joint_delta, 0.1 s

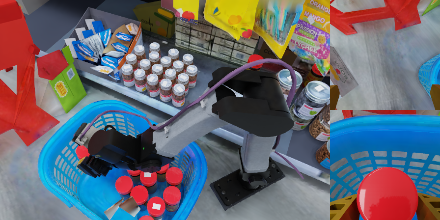R joints 64 101 48 17 20 16, 246 72 91, 64 53 -56, 63 -78 -3, 51. L joints 12 77 99 -82 6 12, 279 349 323, 50 -1 -87, -3 -100 -1, 93. Camera -119 20 735, 51 -26 -82, -45 -89 0

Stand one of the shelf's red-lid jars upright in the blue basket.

R507584499607472473469
